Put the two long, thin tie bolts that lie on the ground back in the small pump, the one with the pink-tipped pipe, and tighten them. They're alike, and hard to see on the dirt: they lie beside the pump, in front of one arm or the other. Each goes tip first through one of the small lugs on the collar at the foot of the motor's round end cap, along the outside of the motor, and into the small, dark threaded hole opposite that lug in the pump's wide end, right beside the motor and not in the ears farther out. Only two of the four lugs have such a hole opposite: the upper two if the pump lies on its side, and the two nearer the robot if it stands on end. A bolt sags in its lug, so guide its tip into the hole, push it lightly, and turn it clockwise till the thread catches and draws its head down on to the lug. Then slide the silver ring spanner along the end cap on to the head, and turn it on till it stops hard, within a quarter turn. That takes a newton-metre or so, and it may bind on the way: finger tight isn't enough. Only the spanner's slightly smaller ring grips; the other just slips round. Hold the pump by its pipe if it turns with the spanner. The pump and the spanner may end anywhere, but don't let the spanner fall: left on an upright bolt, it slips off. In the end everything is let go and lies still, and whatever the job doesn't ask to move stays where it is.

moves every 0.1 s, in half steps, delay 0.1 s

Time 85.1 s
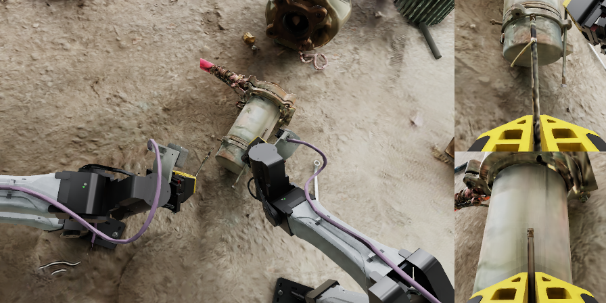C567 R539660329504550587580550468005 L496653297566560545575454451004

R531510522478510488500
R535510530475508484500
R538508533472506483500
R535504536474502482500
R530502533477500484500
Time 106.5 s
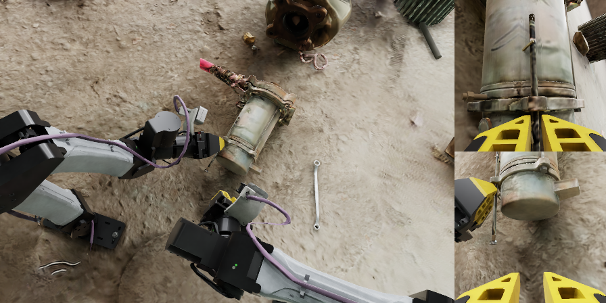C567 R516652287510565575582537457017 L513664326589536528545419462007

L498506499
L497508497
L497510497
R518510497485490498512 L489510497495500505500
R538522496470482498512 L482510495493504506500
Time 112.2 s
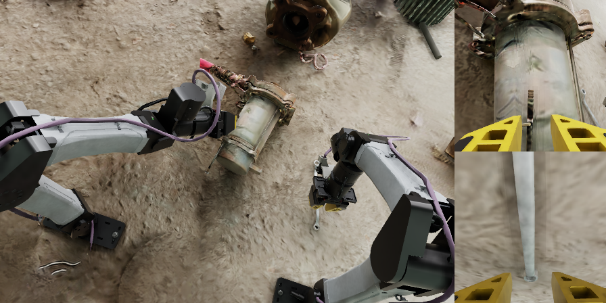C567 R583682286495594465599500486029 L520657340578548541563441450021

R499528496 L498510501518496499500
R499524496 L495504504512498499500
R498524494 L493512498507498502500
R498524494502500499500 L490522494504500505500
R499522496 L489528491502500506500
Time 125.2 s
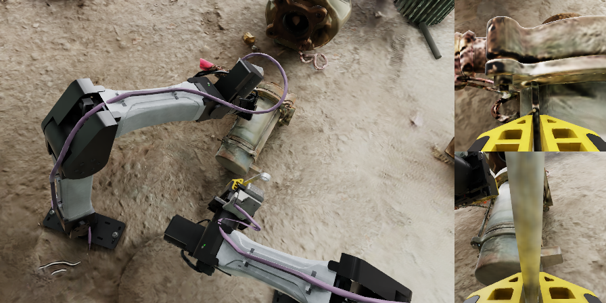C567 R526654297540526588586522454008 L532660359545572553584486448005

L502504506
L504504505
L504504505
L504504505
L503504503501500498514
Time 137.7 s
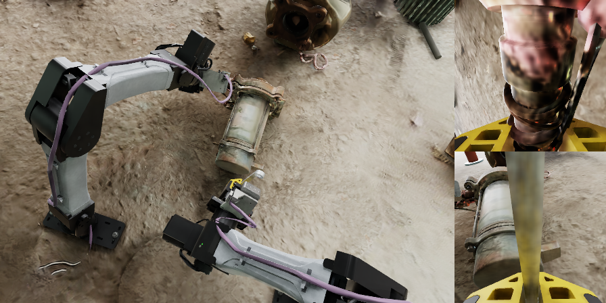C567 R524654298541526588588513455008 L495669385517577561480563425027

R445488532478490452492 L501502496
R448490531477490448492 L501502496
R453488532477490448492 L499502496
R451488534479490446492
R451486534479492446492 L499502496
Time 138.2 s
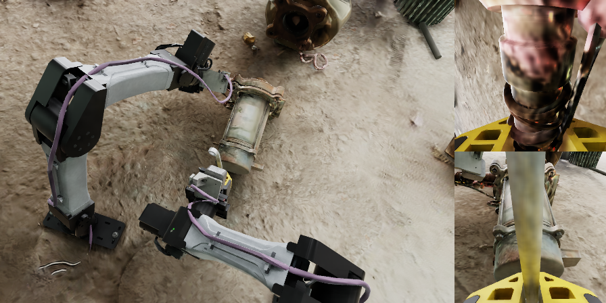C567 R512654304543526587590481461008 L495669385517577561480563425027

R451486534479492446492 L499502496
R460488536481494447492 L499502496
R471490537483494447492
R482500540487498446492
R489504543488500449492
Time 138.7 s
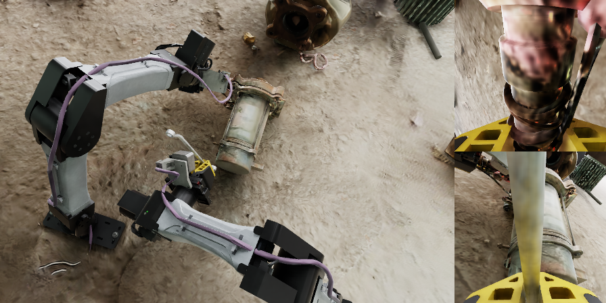C567 R502655310546524585581450470008 L495669385517577561480563425027

R495504533493500460492
R506498527497500476492
R507490525503500487492
R506490527505500495492
R506492527506502498492
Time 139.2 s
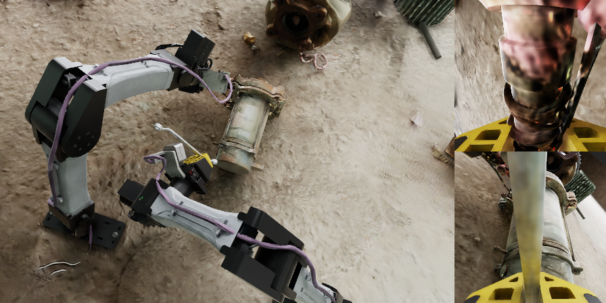C567 R502658316551520584569432475008 L495669385517577561480563425027

R503492526507502502492
R501488525509502504492
R500490523509500504492
R502490520509500504492
R502488514508500506492
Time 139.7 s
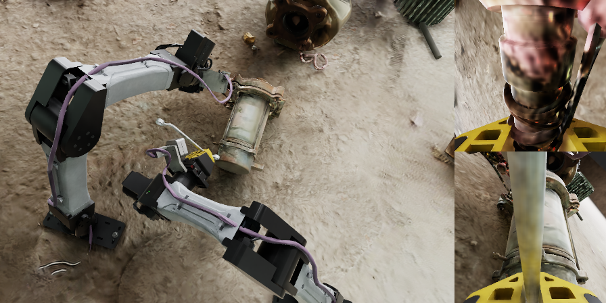C567 R503660320552519583566430475008 L495669385517577561480563425027

R501480512508502508492
R503476510509502510492
R503476510509502510492
R503476510507502510492
R502476508507502510492
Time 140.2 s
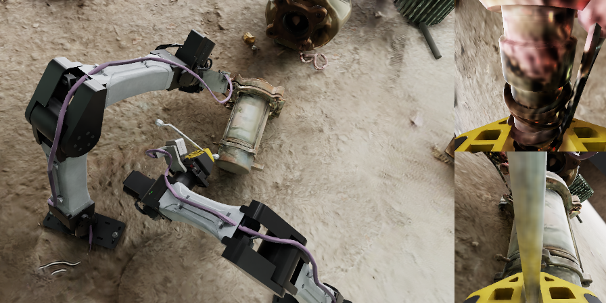C567 R503661320551518584566429475008 L495669385517577561480563425027

R504476505507502509492
R501480502506502507492
R498486501505500505492
R498494499
R498494499
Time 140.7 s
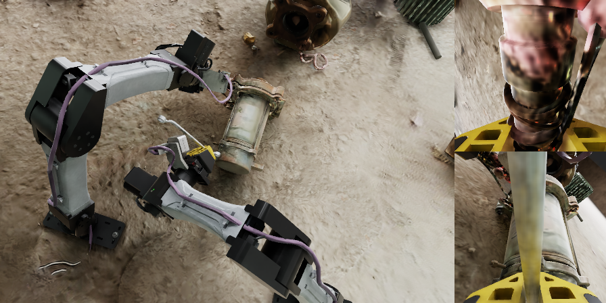C567 R504659321552518584568431473008 L495669385517577561480563425027

R498496499
hold
hold
hold
hold
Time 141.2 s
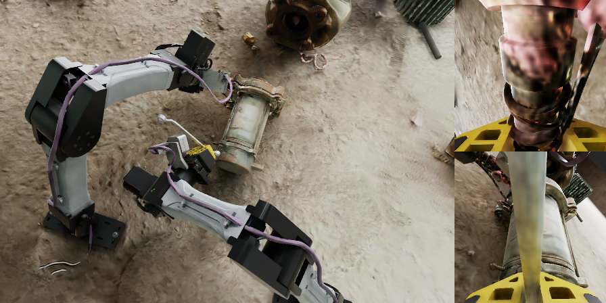C567 R504658321552517584568432472008 L495669385517577561480563425027

R503504497
R507504496502502499492
R507506496
R506506498
R508512498
R512516497
R511514495
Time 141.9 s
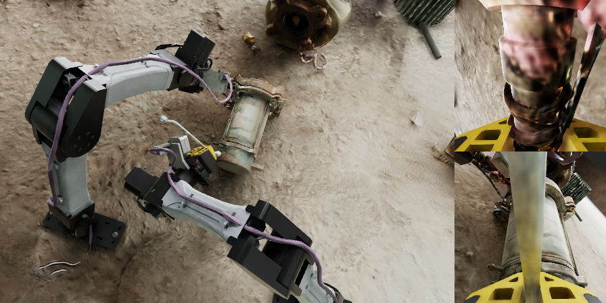C567 R505658321552516584568433470008 L495669385517577561480563425027

R505508496
R504508499
R504508499493500498492
R504508499493500498492
R504508499493500498492
R504508499493500498492
R504508499
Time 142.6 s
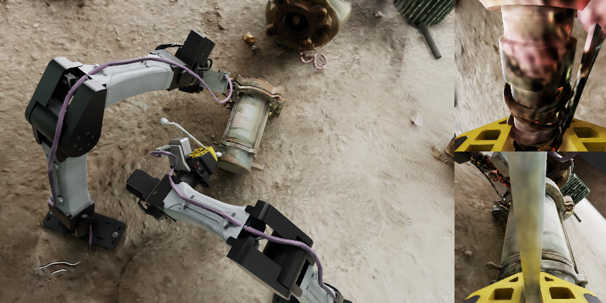C567 R505659321552515584568434469008 L495669385517577561480563425027

R504508499
R504508499
R504508499
R504508499
R504508499
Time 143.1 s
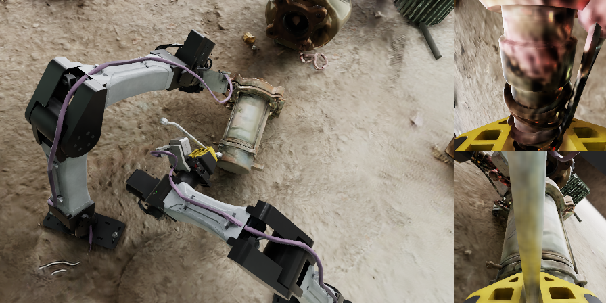C567 R505659321552515584568433470008 L495669385517577561480563425027

R504508499
R504508499
R500504500
R498500501495502495492
R493496504
R490494509497500497492
R481496514504500501492
R479498512507498502492
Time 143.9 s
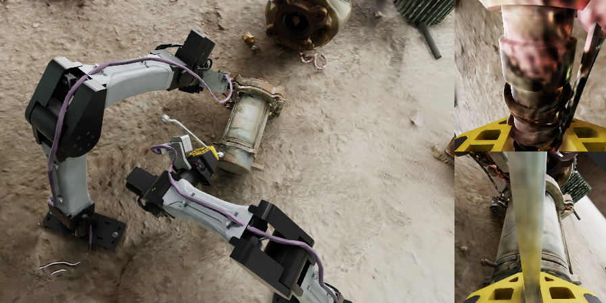C567 R506658321553519583567430473008 L495669385517577561480563425027

R482496516509498504492
R485498521512498505492
R489496522512500505492
R490492517512500507492
R492490515510502507492
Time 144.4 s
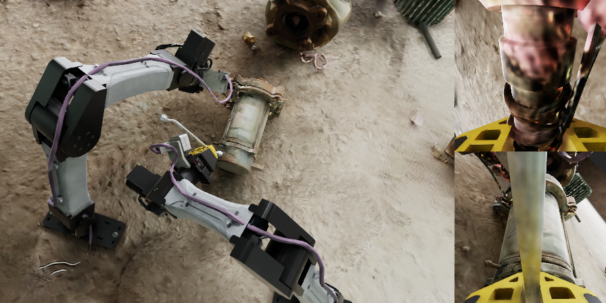C567 R505659322552519583566429475008 L495669385517577561480563425027

R493490510510502507492
R493488510510502507492
R493488510510502507492
R493488510510502507492
R492490508510502506492
R491492505509500504492
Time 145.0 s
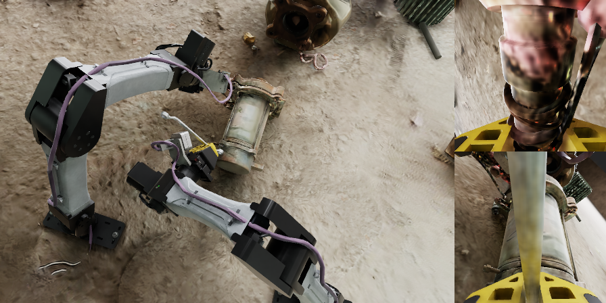C567 R506658323553519583567430473008 L495669385517577561480563425027

R489496499507498502492
R491500496
R497500497
R501502498500500494492
R501502496500500494492
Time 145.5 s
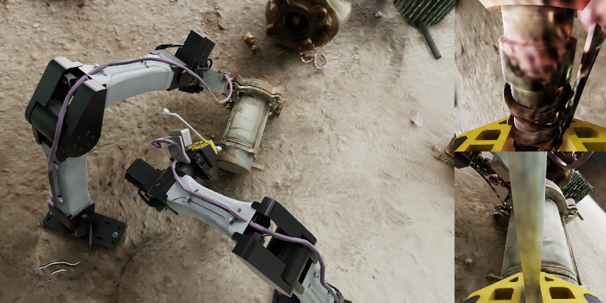C567 R505657324553518583569434470008 L495669385517577561480563425027

R501504496
R501506498
R499506498
R499504498
hold
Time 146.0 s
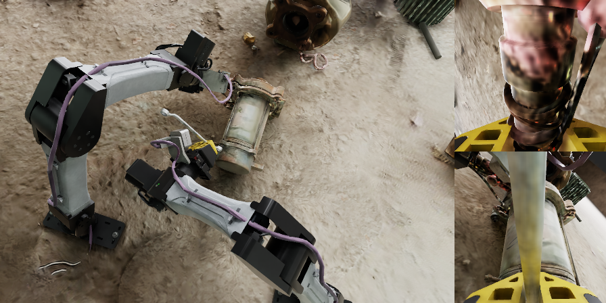C567 R505657324553517583568433470008 L495669385517577561480563425027

hold
hold
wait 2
R502502501
R505502503
R505502503
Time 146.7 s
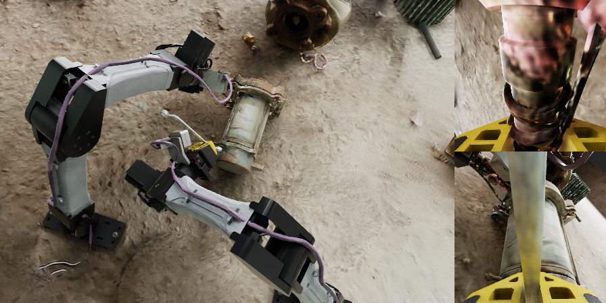C567 R505658324553516583568433470008 L495669385517577561480563425027

R503500503
R501494504
R501494504
R501494504
R501494504
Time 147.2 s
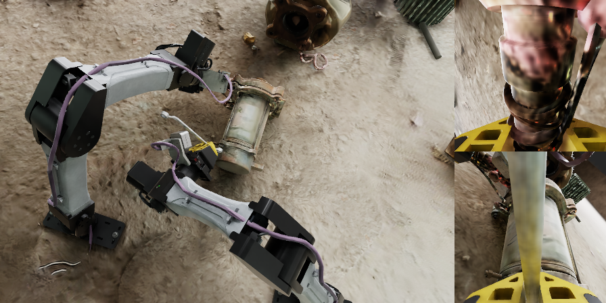C567 R505658324553516583567432471008 L495669385517577561480563425027

R501494502
R500494500
R500494500
R502496499
R502496499
R502496499
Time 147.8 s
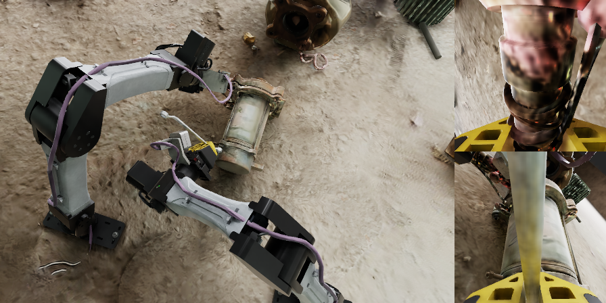C567 R505659324553516583567432471008 L495669385517577561480564425027

R500494500
R500494500
R501492504
R505490509
R504490507
R504490507
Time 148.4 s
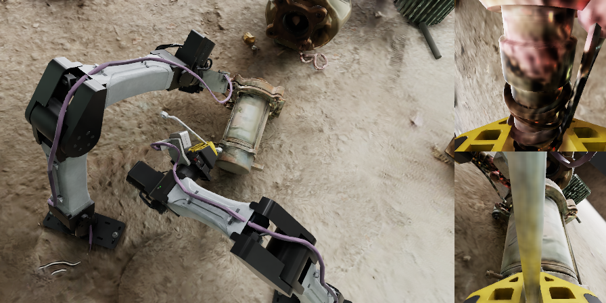C567 R505658324553516583567431471008 L495669385517577561480564425027

R502494506
R501496504
R503498503
R503498503
R503498503
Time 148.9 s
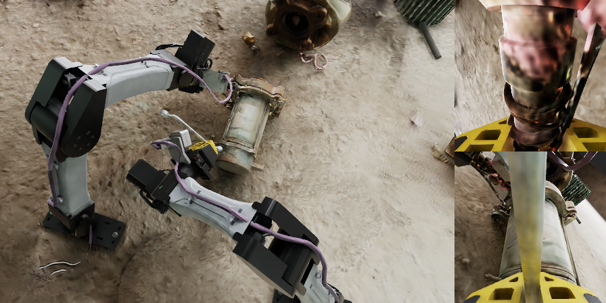C567 R505658325553516584567432471008 L495669385517577561480564425027

hold
hold
hold
hold
hold
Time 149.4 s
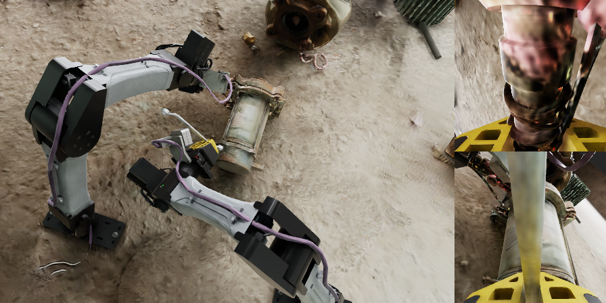C567 R505657325553516583567432470008 L495669385517577561480564425027

hold
R501504502
R502506506
R502504506
R501502504
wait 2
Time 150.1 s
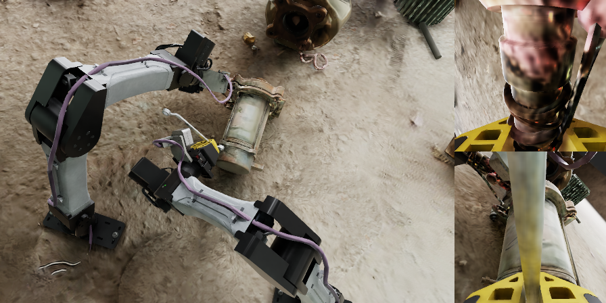C567 R506658326553516583567432471008 L495669385517577561480564425027

hold
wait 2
R496500507
R493498512499498502492
R497498513499498504492
R501498512500500506492
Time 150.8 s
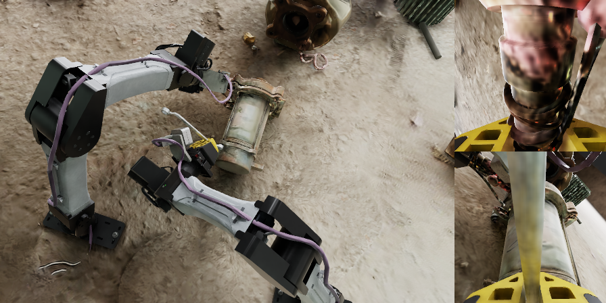C567 R505658326552516584567432471008 L495669385517577561480564425027

R503496512504500513492
R504496513505500517492
R506494513506500523492
R506494513509500524492
R505494511509500524492
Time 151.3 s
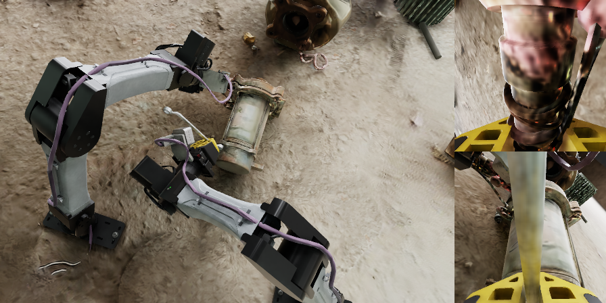C567 R506657326550519585571436472008 L495669385517577561480564425027

R505494511509502524492
R506494513509502524492
R506494513509502526492
R507494510512500528492
R505496511512500528492
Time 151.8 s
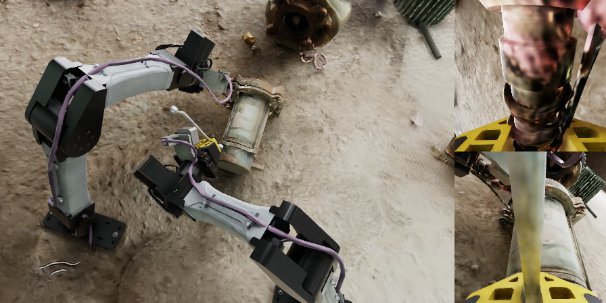C567 R507657326547522586578444472008 L495669385517577561480564425027

R505496511512502528492
R504494513509500526492
R504494513510500528492
R505494511511500530492
R503494512512502530492
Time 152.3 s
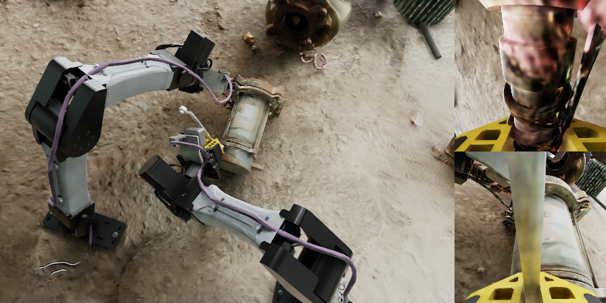C567 R508656325543524587584455471008 L495669385517577561480564425027

R503494512512502530492
R507494510512502528492
R508494508512500528492
R507494509508502523492
R505496511507502517492
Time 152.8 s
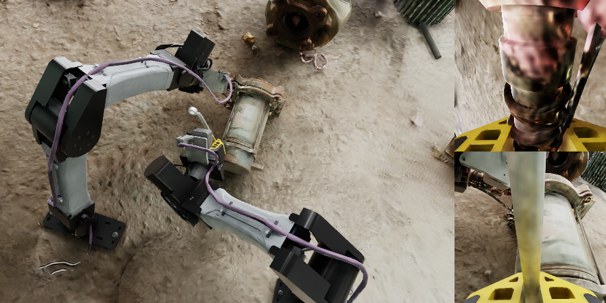C567 R509656325539526588589466470008 L495669385517577561480564425027

R503496512505502511492
R501496512505502511492
R501496512505502509492
R501496512505504509492
R501496510505502509492
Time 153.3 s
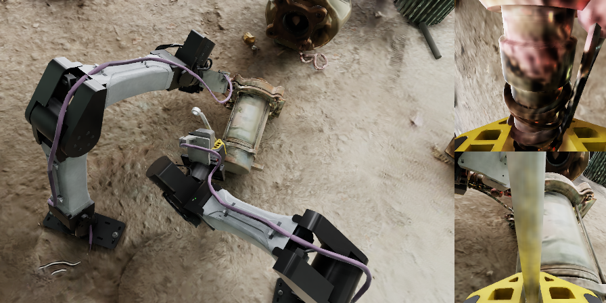C567 R509656325539526588590469470008 L495669385517577561480564425027

R501496510504502507492
R501496510504502507492
R501496510504502507492
R501496510504502507492
R501496510504502507492
R501498510504502507492
R499494511510502520492
R497492511516500533492
R500492508519498545492
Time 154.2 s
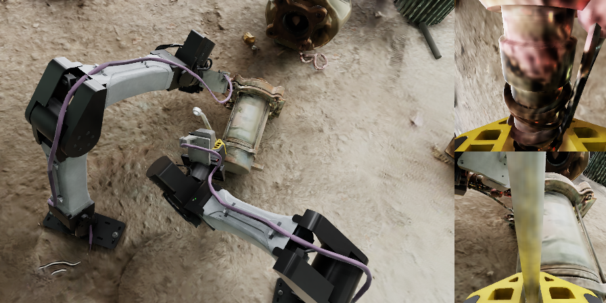C567 R510656325538526589591471469008 L495669385517577561480564425027

R504492507518496549492
R504492507518496551492
R504490507518496551492
R504490507518496551492
R504490507518496551492
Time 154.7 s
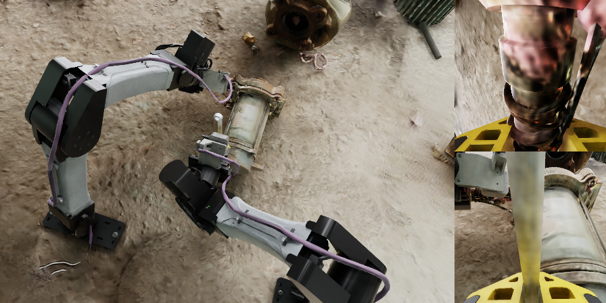C567 R512655324530527592595497470008 L495669385517577561480564426027

R502492508518494551492
R502490508520494548492
R502490508520494548492
R502490508520494548492
R502492508515496537492
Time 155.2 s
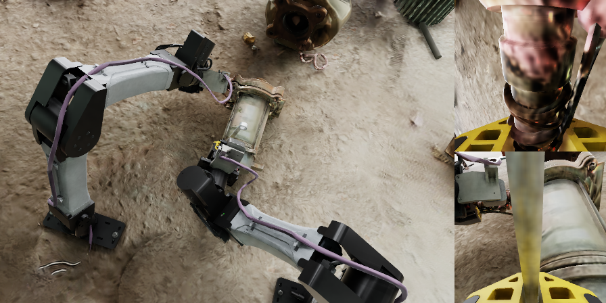C567 R514655323521525594593525473008 L495669385517577561480564426027

R502496506509498524492
R504498505503498512492
R503498503502498506492
hold
hold
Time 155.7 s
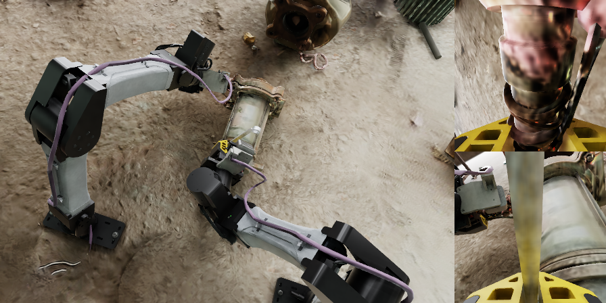C567 R516655324517524595589537475008 L495669385517577561480564426027

hold
hold
R502504499497502488492
R506508498491504476492
R503506497490504472492
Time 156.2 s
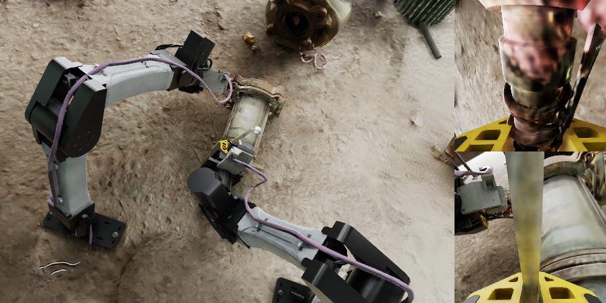C567 R516655324517524596589537475008 L495669385517577561480564426027

R499504498489506468492
R498502494490506472492
R495500491493506475492
R492500486498506484492
R489498482501506489492
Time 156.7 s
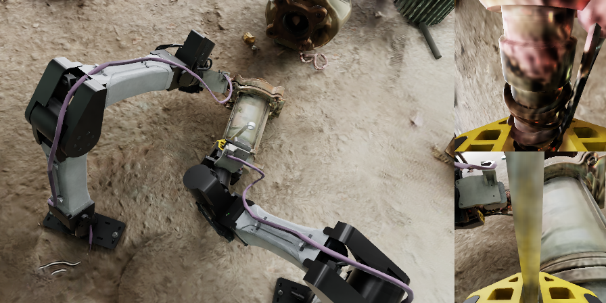C567 R515655324518526595592530474008 L495669385517577561480564426027

R490500480502506493492
R494500479503506495492
R490500478496506478492
R485500477489508461492
R485502477483508447492
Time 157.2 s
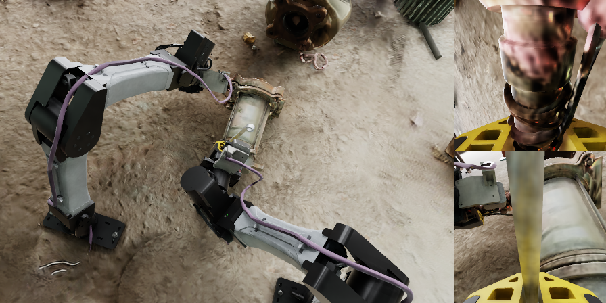C567 R515655323521526594592528472008 L495669385517577561480564426027

R488512480478506438492
R492530479473506427492
R493540481470506423492
R488534480470504423492
R486526481470504423492
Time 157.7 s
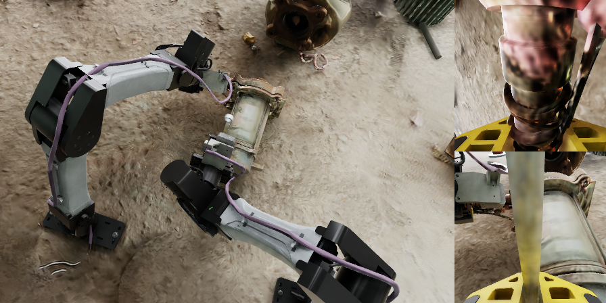C567 R512652323532526591594503467008 L495669385517577561480564426027

R488524480472504423492
R488526480472504423492
R492528479472504421492
R494526479472504421492
R494522477473504420492
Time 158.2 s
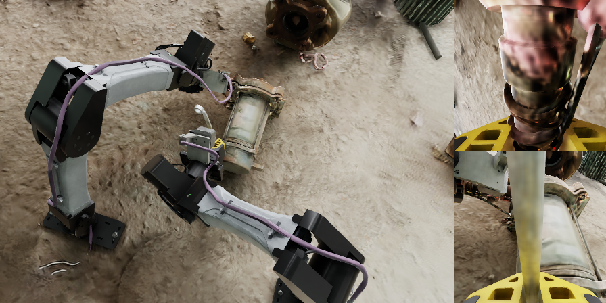C567 R509653325543526587589470465008 L495669385517577561480564426027

R495520476473502420492
R497518474473502420492
R499516473475502420492
R496514478482500435492
R497512480488498449492
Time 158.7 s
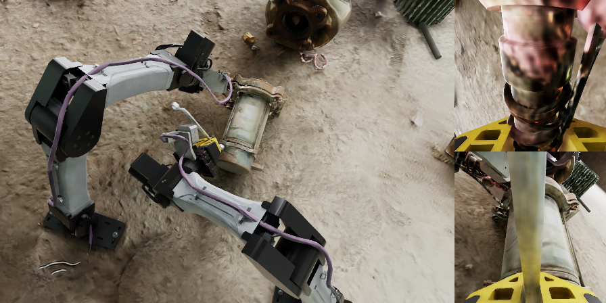C567 R507656326553522582573440468008 L495669385517577561480564426027

R495508483492496463492
R487504489496494472492
R483506492497494476492
R485508492497494474492
R489508489497496476492
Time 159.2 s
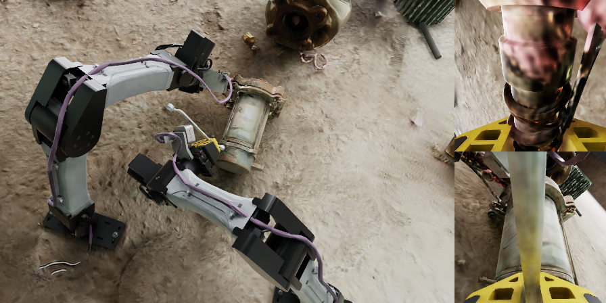C567 R507657326555520581568434470008 L495669385517577561480564426027

R488508487497496476492
R490508486497496476492
R492508486497496474492
R494508485496496478492
R494502487498496484492
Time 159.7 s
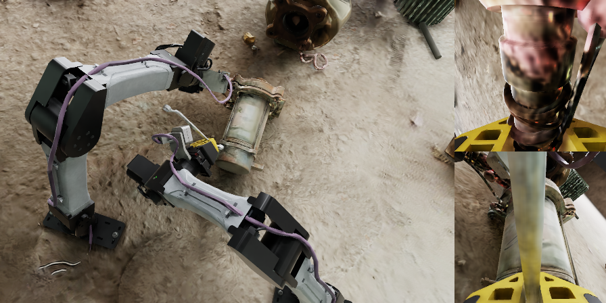C567 R506658326556517581565430470008 L495669385517577561480564426027

R500496492497498490492
R503494497
R504498499
hold
hold
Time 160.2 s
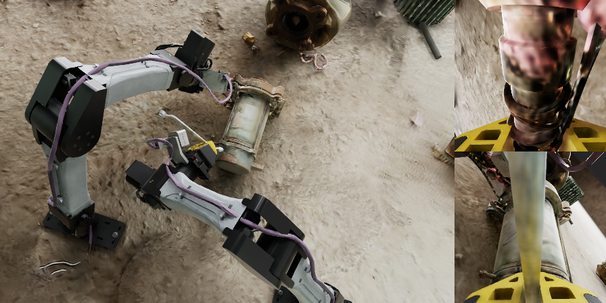C567 R505658324556515582561426472008 L495669385517577561480564426027

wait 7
R499504502
R497506503
R495506504
R495506504
R498504501
hold
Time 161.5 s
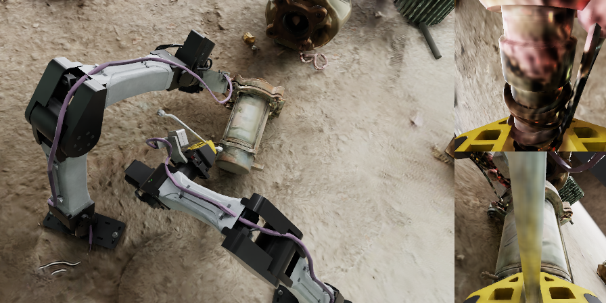C567 R505658325556515582561426472008 L495669385517577561480564426027

hold
R501502504
R502502508
R502504506
R504504501
R506502500
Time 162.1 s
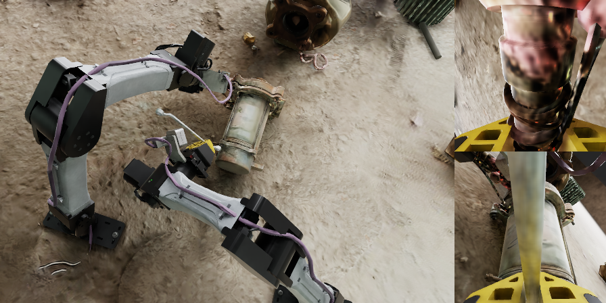C567 R504658325555515582562427472008 L495669385517577561480564426027

R508502500
R508502500
R510502497
R508498498
R506494498
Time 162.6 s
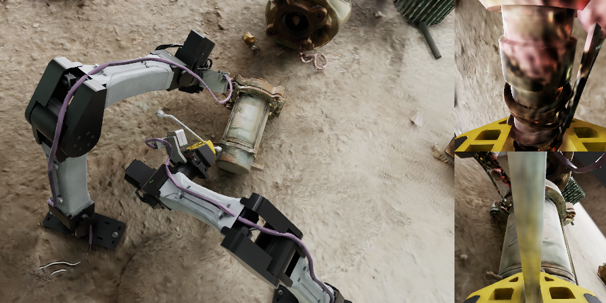C567 R504660325555515582561425473008 L495669385517577561480564426027

R502492501
R502492499
R500490500
R500490500
R500490500
